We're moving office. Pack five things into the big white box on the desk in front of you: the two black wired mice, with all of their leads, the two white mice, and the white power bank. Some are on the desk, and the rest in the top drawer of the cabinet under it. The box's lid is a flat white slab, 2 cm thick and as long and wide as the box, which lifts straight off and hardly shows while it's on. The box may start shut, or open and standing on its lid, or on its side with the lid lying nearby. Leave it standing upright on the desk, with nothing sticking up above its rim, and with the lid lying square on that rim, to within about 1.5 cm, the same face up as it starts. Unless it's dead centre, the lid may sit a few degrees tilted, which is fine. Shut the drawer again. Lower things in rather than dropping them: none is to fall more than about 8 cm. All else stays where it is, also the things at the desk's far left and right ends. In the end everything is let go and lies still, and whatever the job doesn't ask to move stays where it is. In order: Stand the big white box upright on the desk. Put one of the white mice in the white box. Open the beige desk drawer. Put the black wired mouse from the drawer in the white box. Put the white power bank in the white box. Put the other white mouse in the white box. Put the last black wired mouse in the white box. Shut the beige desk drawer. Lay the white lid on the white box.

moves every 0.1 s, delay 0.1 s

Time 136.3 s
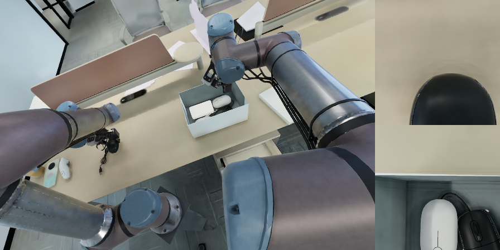C555 R502646392495598519524520405069 L347680355500600500403500476061

R502495497
R501495497
R501495497
R501494497
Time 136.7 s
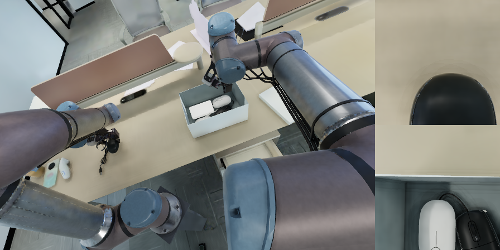C555 R502646391495598519524520405069 L347680355500600500403500476061

R502494497
R502494497
R501495498
R501496498
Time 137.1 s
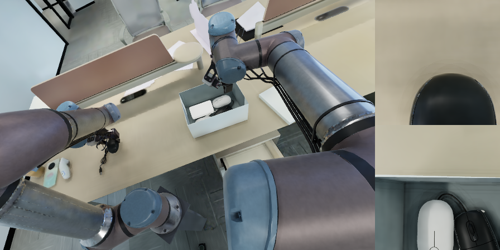C555 R502645390495598519524520405069 L347680355500600500403500476061

R500496499
R500497499
R500497500
R500498500
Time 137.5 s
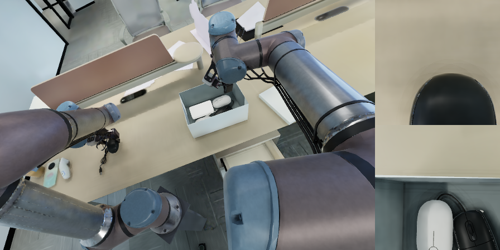C555 R502644390495598520524520405069 L347680355500600500403500476061

hold
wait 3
R506502499500501500500
R522507496498504501500
R547514490496508502500
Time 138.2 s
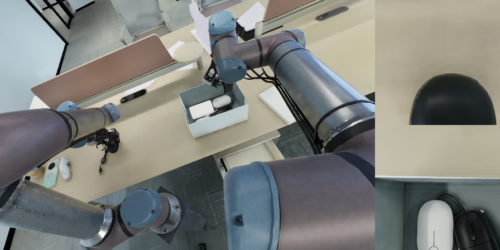C555 R503644390495598520524520405069 L347680355500600500403500476060

R577524480494512503500
R606534467491517505500
R632543450488522507500
R608536456490519506500
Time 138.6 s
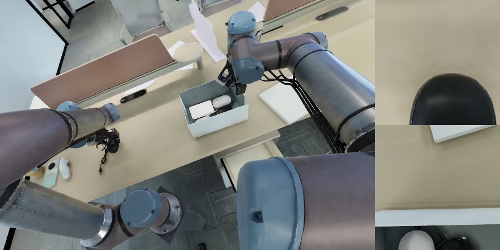C555 R523650385494599515512515402069 L347680355500600500403500476060

R620541439489522507500
R586530452492517506500
R602538431490522508500
R614545407489527511500
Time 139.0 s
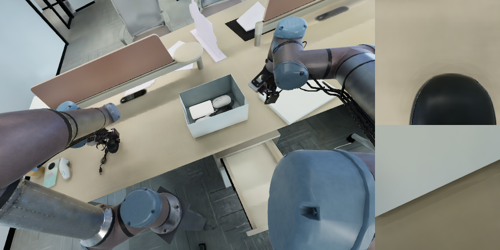C555 R549659372490599508495507400069 L347680355500600500403500476060

R593538420491523509500
R599544396489528512500
R569532420492521509500
R572538396491526512500
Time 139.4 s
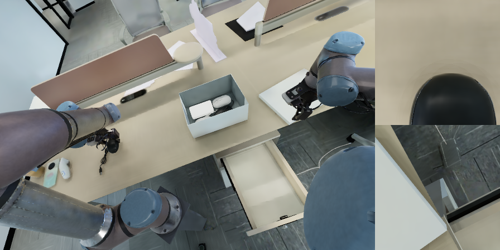C555 R574669350483598502473497404069 L347680355500600500403500476060

R568543374490531515500
R553536394492526513500
R544540376492531516500
R529541367493535518500
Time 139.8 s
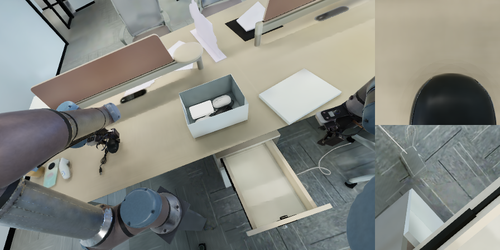C555 R589678323472596500453486413069 L347680355500600500403500476060

R518532393495528514500
R504533386495532516500
R487532386496535518500
R472533385497538520500
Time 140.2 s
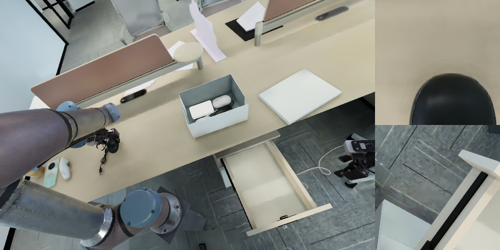C555 R594686295460592504435475429069 L347680355500600500403500476060

R457531392498540521500
R445527407500540521500
R439523426501538520500
R439518445502534518500
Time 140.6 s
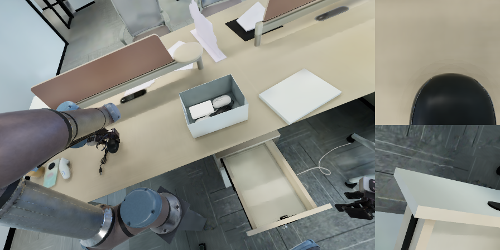C555 R584694269448584519420461454069 L347680355500600500403500476060

R444514462502529515500
R453510476502524512500
R465506486502517508500
R477504492501511505500
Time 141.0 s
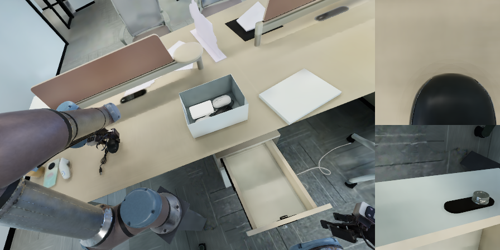C555 R571697260445577533417452472069 L347680355500600500403500476060

R486502496501506503500
R492501498500503502500
R496501499
R498500500
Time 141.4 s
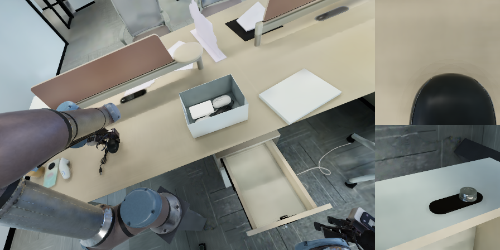C555 R568697259445575536417450476069 L347680355500600500403500476060

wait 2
L499496501500501500490
L497486506500505500490
L494470513500510500490
L490450519500515500490
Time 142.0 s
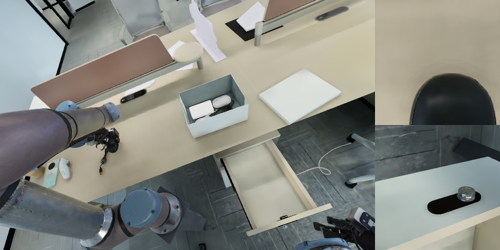C555 R568697259444575536417449477069 L347678355500600500402500478060

L488428524500521500490
L488408524500526500490
L489389521500530500490
L492375515500533500490
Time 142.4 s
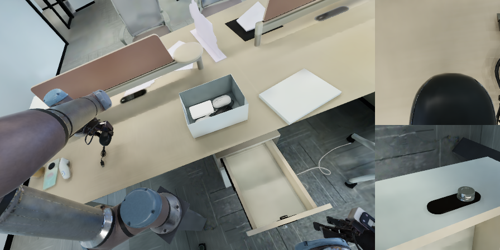C555 R568697259444575536417449476069 L344660361500600500400500496060

L495400509500526500490
L499394501499527500490
L503390493499528500490
L507383485499530500490
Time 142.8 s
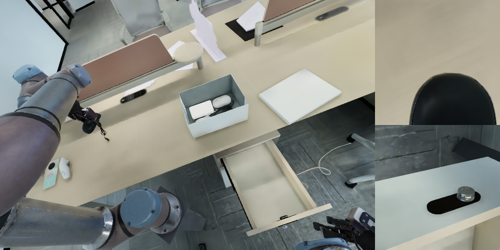C555 R568697259444575536417449476069 L343634364500600500402500520060

L511381478500530500490
L513390473500528500490
L513407473500523500490
L511430477500517500490
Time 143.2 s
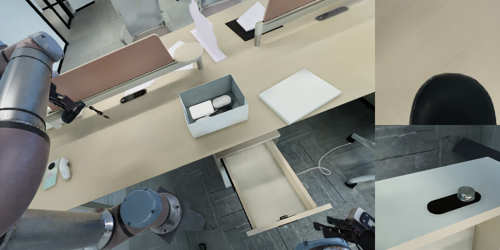C555 R568697259444575536417450476069 L345606359500600500410500543060

L508455484500511500490
L505474490500507500490
L503487494500504500490
L502494497
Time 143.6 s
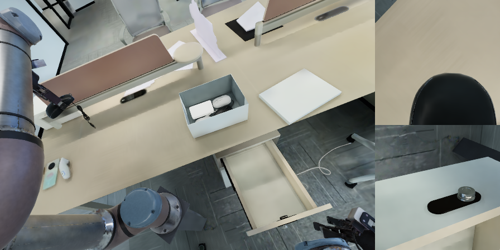C555 R568697259444575536417450476069 L347595355500600500414500551060

L501497499
hold
hold
hold
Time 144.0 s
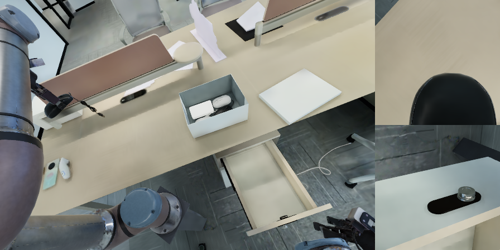C555 R568697259444575536417450476069 L347595354500600500415500552060

hold
hold
hold
L503501503
